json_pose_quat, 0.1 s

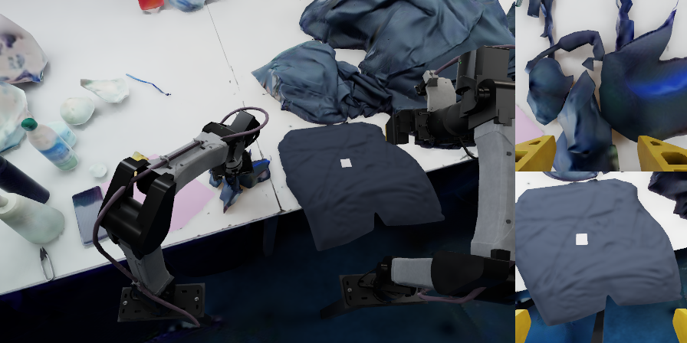R 276 -318 308, 46 2 -89, 0 -100 -2, 94. L 334 95 78, 28 3 -96, 17 -99 2, 54. Camera -105 46 849, 49 -3 -87, -5 -100 0
{"right": {"position": [0.276, -0.318, 0.308], "rotation": [0.011, -0.972, 0.002, -0.234], "gripper": 0.094}, "left": {"position": [0.334, 0.095, 0.078], "rotation": [0.002, -0.986, -0.086, -0.140], "gripper": 0.054}}

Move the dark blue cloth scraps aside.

{"left": {"position": [0.325, 0.104, 0.058], "rotation": [0.014, -0.989, -0.081, -0.122]}}
